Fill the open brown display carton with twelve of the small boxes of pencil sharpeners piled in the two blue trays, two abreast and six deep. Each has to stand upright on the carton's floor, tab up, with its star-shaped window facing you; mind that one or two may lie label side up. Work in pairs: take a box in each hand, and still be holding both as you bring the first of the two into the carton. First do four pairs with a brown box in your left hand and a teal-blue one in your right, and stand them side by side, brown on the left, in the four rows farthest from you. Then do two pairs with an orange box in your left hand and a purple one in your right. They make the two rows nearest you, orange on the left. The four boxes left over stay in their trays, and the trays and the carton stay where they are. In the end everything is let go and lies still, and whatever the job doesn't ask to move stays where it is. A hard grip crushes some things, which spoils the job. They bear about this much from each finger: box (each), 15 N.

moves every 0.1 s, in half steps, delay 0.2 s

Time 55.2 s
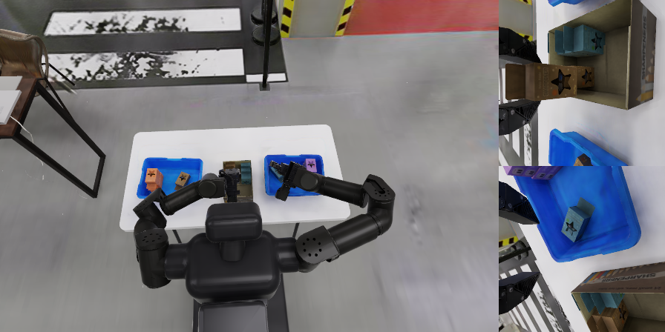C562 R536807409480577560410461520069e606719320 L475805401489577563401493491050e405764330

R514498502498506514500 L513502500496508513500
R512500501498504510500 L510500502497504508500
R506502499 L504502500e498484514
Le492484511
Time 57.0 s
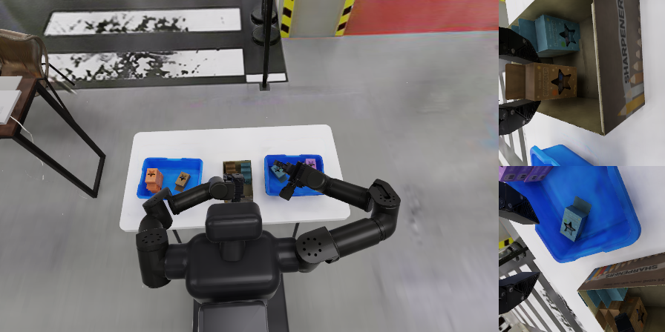C562 R539807409475576560415454523069e608719316 L477828405485578561401485495050e410765331

L496510511
L501504506
hold
L502498504502500499514
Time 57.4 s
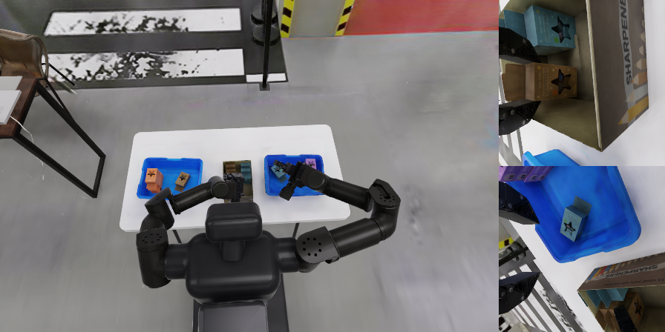C562 R539807409475576560415454523069e608719316 L476831407485578560401485495050e412765332

L500498504502500499507
L501494502
L498490501
R502504499497510508500 L498472501e491484513
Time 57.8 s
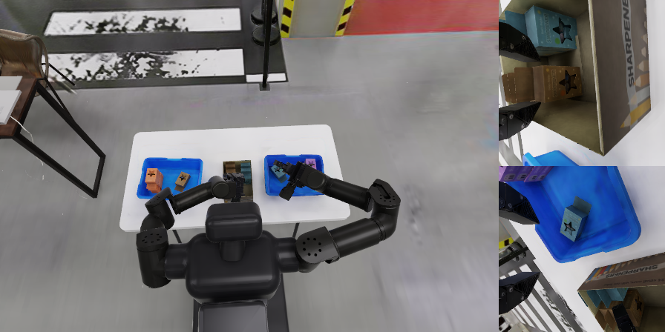C562 R539807409475576560415454523069e608719316 L476830408486578561401486495057e412764332

R504510500495518516500 L498456501e488480517
R504514498493516517500 L498438505504492491500
R504514498494516514500 L495432503503482480500
R505508502496512509500 L494446501503484483500
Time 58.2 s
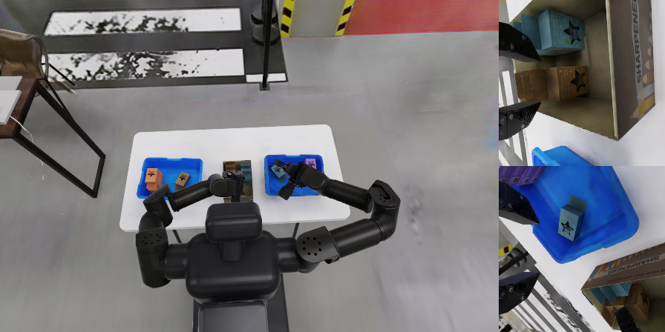C562 R539809409473576559422447533069e608720316 L476822408486578561401488493057e409763333

R502508499496510511500 L471460497503484483500
R503508501496514513500 L449466492503480479500
R506510499495514512500 L445470494503482483500
R504510500495514512500 L458482492502480481500
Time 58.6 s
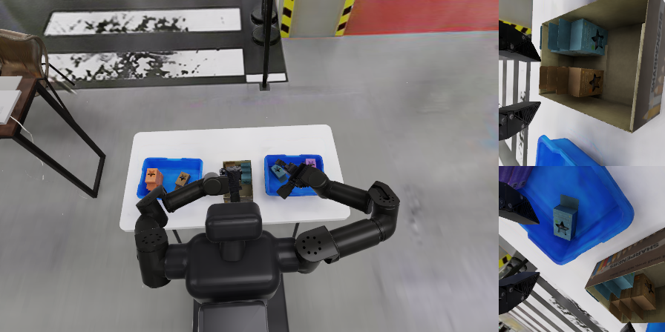C562 R540811409472576559431442542069e608721316 L470812407489578561402502479057e403763330

R506512499495518516500 L458490492503474474500
R506514499493518517500 L453498492502472472513
R508514498491518518500 L453500492502472472513
R507512501493520517500 L453500492502472472510
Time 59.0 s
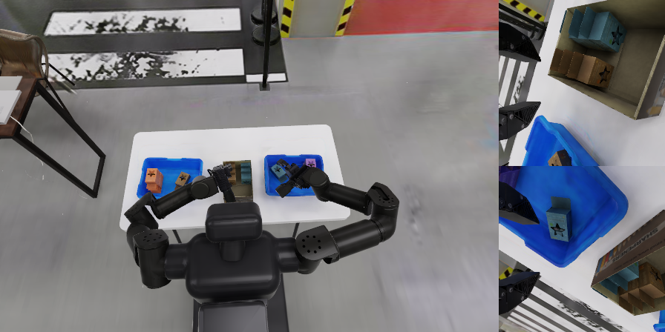C562 R541813408471575559443437553069e609722315 L461809406491579561409519463060e394765323

R509514500493520517500 L453502490500474473500
R504514500491518518500 L453502490500474473500
R507514501493518517500 L453502492500472473500
R507512501493518517500 L455504491500472473500
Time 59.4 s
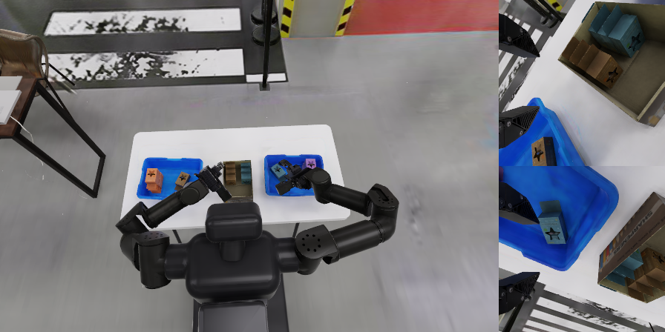C562 R542816408469575559461434564069e609723315 L452809405496580560424536446069e388767313

R506516499490518516500 L453506492500472473500
R507514501492520515500 L453508490500472473500
R504514500493520517500 L453508490497472472500
R504514498491518518500 L453512490497472472500
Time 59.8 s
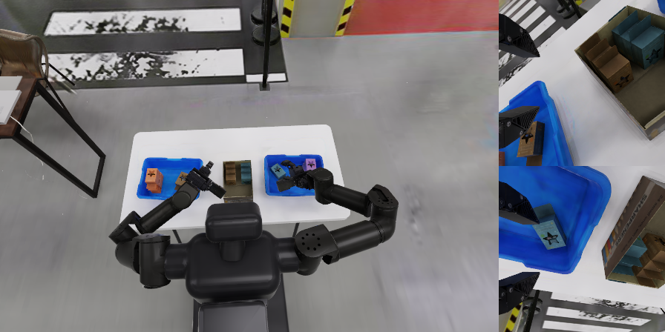C562 R543818408468574559479434572069e609724314 L443810404500580560445550433069e384769305

R504514500491516518500 L452510493498470474500
R504514500491516518500 L454514489496470475500
R504514500490518516500 L456514493498472474500
R503514501490518516500 L456518493498472474500
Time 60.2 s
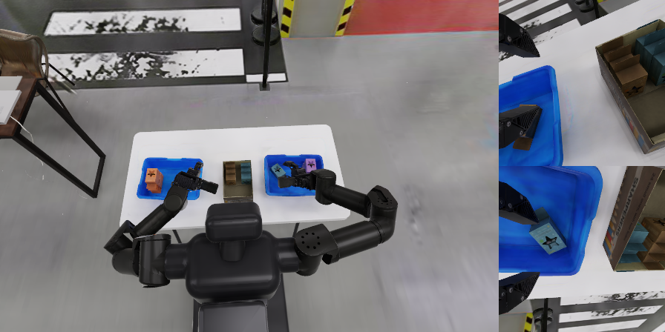C562 R544821408465573559499437578069e608725314 L433812402503581559472557423069e382770297

R503514501491518518500 L453520492495472473500
R504514500491518518500 L458520492495472473500
R504514498490518516500 L456520493496470475500
R502514499490516516500 L458526492495470473500
